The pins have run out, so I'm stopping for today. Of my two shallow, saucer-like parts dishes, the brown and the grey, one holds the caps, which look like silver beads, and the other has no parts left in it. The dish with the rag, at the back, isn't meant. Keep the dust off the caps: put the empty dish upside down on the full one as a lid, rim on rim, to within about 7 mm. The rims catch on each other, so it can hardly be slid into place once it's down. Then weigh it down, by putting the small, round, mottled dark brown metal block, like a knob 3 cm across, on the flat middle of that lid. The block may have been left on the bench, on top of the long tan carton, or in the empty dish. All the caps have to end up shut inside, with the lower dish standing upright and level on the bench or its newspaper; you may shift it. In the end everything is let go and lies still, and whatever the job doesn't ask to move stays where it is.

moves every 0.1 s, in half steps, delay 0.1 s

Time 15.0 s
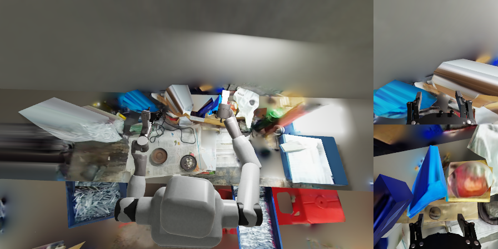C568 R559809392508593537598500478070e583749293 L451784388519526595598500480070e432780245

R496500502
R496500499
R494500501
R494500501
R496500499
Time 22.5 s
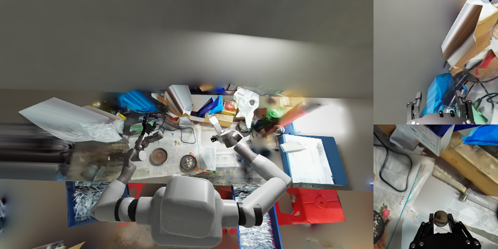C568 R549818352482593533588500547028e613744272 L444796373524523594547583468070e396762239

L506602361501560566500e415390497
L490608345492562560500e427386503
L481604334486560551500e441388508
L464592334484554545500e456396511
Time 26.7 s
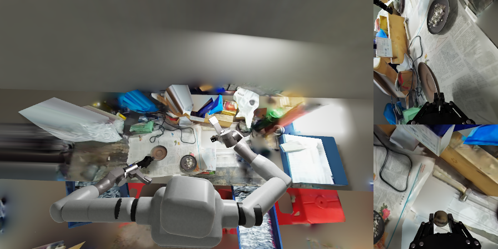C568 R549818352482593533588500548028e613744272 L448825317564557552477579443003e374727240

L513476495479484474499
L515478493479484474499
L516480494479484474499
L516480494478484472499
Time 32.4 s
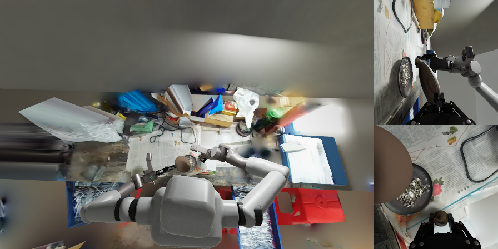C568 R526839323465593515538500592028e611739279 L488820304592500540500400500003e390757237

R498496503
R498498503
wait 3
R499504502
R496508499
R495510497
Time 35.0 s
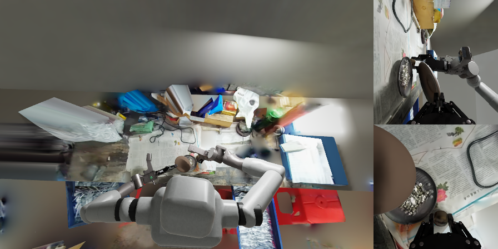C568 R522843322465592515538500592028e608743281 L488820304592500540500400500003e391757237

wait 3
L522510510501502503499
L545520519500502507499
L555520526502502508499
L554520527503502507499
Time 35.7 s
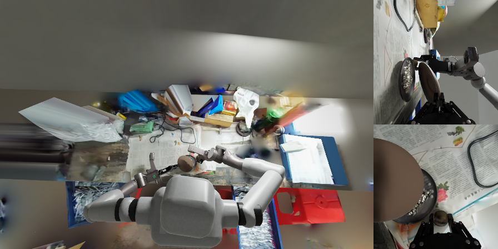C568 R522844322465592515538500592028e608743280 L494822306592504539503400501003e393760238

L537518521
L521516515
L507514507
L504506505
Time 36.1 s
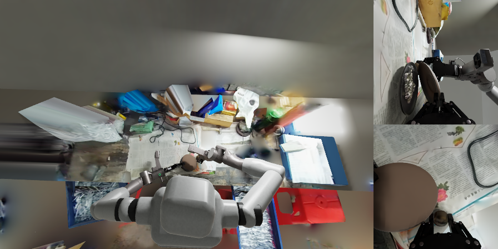C568 R522844322465593515538500592028e608743280 L500826309592505538506400500003e398765240

L501500503502500501514
L501500503502500501510
L501500503500500500507
hold
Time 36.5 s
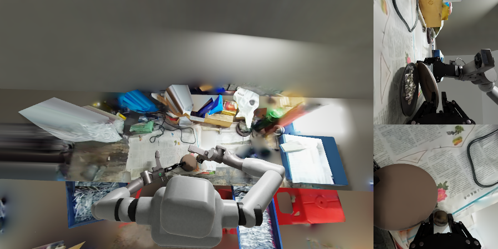C568 R522844322465593515538499592028e608743280 L501826309592505538506400500011e399765241

hold
hold
L497502501494500515506
L497504501487500530506
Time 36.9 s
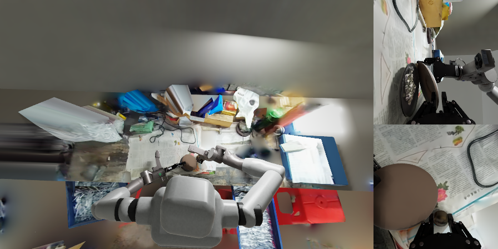C568 R522844322465593515538499592028e608743280 L501827309592508538508400501012e398764241

L497496498485500533510
L501496496484500530507
L501498496484500530511
L502500497485500533508
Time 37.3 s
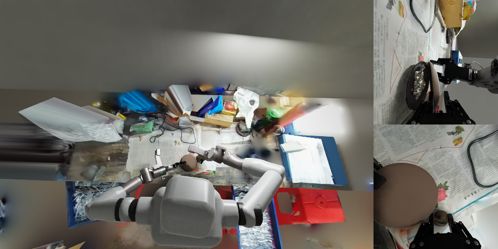C568 R522844322465593515538499592028e608743280 L500829309587534536532406513023e393760240

L503500499486500534511
L505498503487500533507
L507502505487500533511
L507504505487502533508
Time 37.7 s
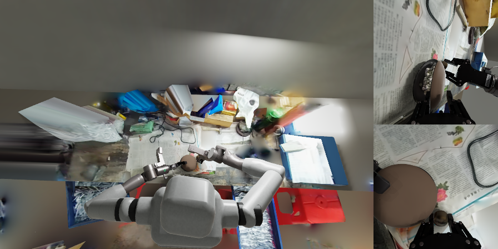C568 R522844322465593515538499592028e608743280 L499832308574560531555420523035e393759242

L509506504487502533511
L509508504487500533507
L506506502491500523505
L501506498493500517500
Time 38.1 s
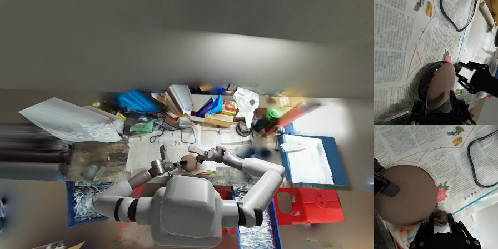C568 R522844322465593515538499592028e608743280 L499835309557578524572438530046e398764247

L493508495496500509500
L495506497
L487510494
L482514490
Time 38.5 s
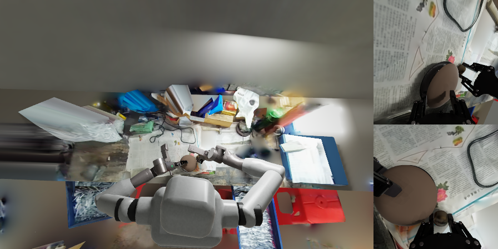C568 R522844322465593515538499592028e608743280 L498836308553582523575442531047e399765249

L475512487
L472506488
L456492479
L443480473
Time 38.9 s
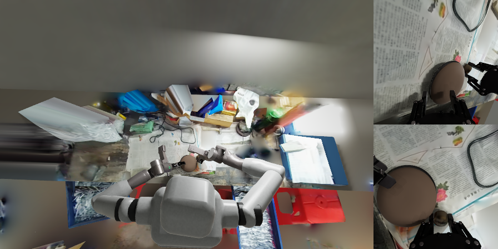C568 R522844322465593515538499592028e608743280 L493837306553582522575443532047e396762247

L448484476
L460474480
L466462482
L478448490
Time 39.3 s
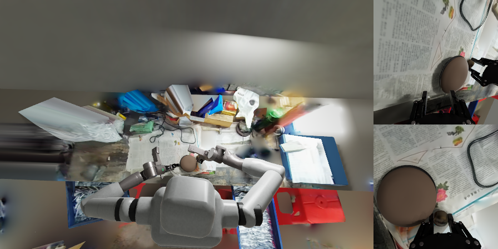C568 R522844322465593515538499592028e608743280 L484833302553582522576443532047e388754243

L493440495
L501460498
L500486500
hold
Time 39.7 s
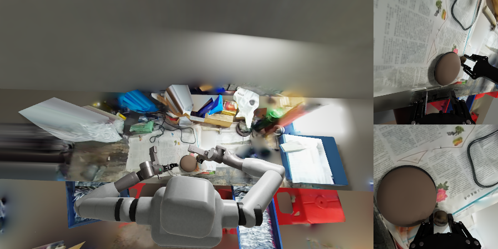C568 R522844322465593515538499592028e608743280 L482824301553582522576443532047e384750243

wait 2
R497500501
R493500500
R494500501
hold
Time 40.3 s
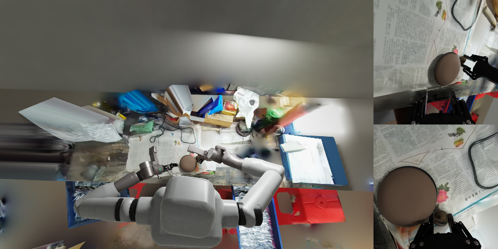C568 R521844322465592515538500592028e608743281 L482824301553582522576443532047e384749243

R502500504
R503502502
R503502502
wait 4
R503488502
R507476505
R507468507
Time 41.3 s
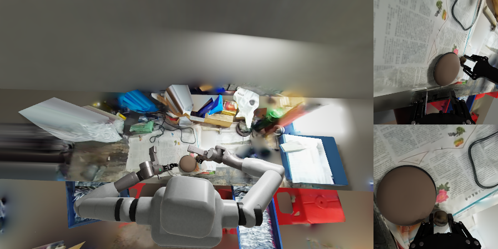C568 R522843322465593515538500592028e608743281 L482824301553582522576443532047e384749243

R503470507
R491476496
R480480486
R476482486
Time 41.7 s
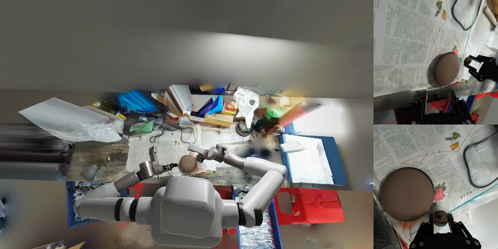C568 R522838322466593515539499592028e609741280 L482824301553582522576443532047e384749243

R473484483
R473484483
R474482482
R479486485
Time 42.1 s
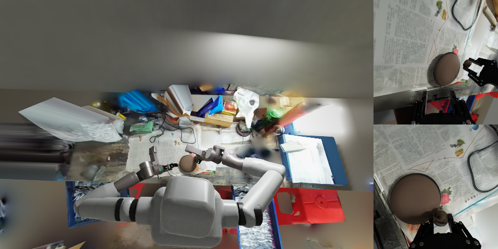C568 R518835319466593515539499592028e608742281 L482824301553582522576443532047e384749243

R476494486
R474498485
R470500480
R470500480
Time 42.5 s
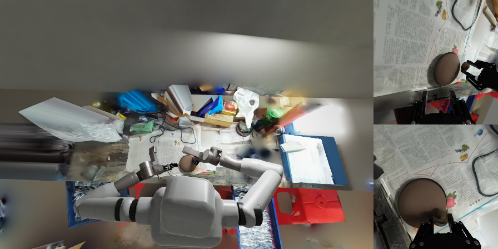C568 R514834317466593515539499592028e607744281 L482824301553582522576443532047e384749243

R474500482
R474498482
R474498482e485506511
R470500480e482506512
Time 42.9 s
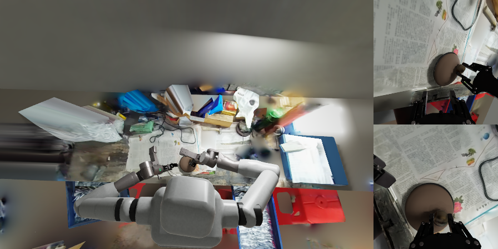C568 R509835314466593515539499592028e604746282 L482824301553582522576443532047e384749243

R471500482
R476498486
R486504488
R493510495
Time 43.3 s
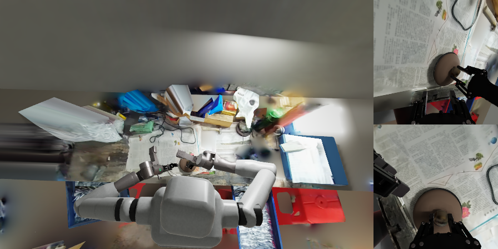C568 R505835311465593515539499592028e601748283 L482824301553582522576443532047e384749243

R498508499500498500520
R499504497498498499520
R498500496497498501518
hold
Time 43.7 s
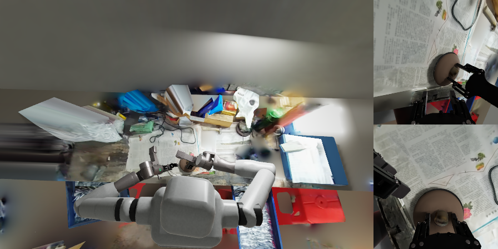C568 R504836311465593515538499592045e601748283 L482824301553582522576443532047e384749243

hold
hold
hold
R500488500
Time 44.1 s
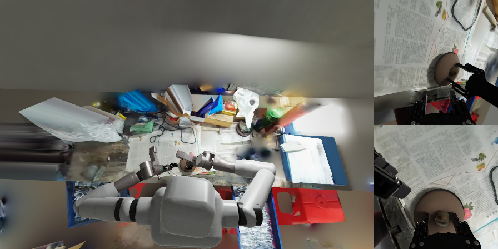C568 R504836311465593514538500593047e601748283 L482824301553582522576443532047e384749243

R500476500
R499468502
R498466503e506480512
R499466504e505476513
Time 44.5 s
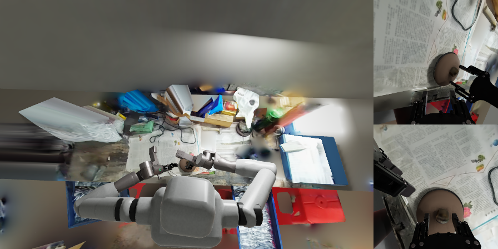C568 R504832310465593513537501593047e601747283 L482824301553582522576443532047e384749243

R501466506
R502468504
R501474506
R501486506
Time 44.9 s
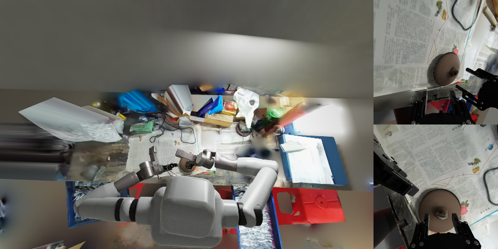C568 R504826310465593513537501593047e602744285 L482824301553582522576443532047e384749243

R502494504e500488507
Re500490507
R501498506
hold
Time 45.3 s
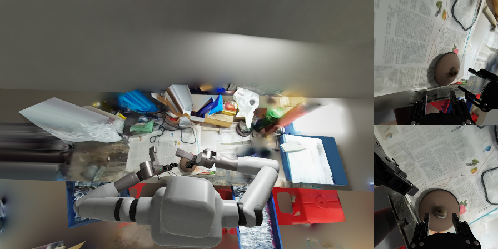C568 R504825310465593513537501593047e603742286 L482824301553582522576443532047e384749243

hold
hold
hold
hold
hold
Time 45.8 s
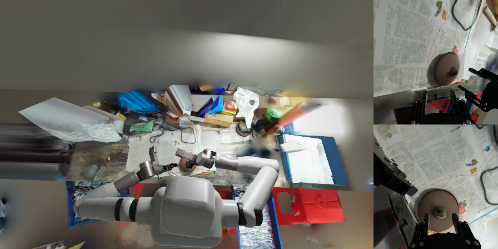C568 R504825311465593514538500593047e603742286 L482824301553582522576443532047e384749243

hold
hold
hold
hold
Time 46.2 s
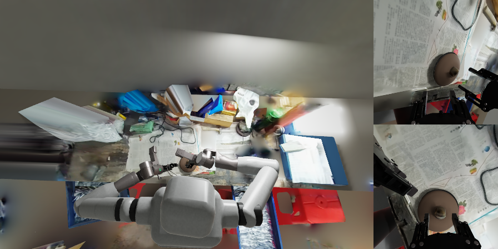C568 R504825311465593514538500593047e603742286 L482824301553582522576443532047e384749243

hold
hold
hold
hold
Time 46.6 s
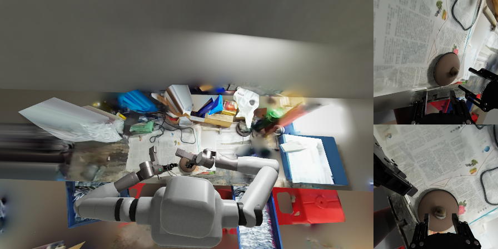C568 R504825311465593514538500593047e603742286 L482824301553582522576443532047e384749243

hold
hold
hold
hold
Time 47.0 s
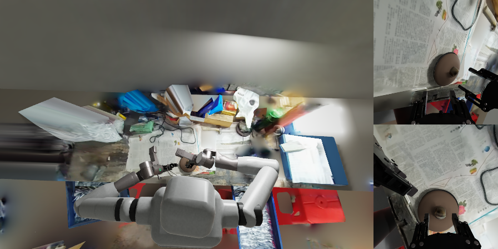C568 R504825311465593514538500593047e603742286 L482824301553582522576443532047e384749243

done
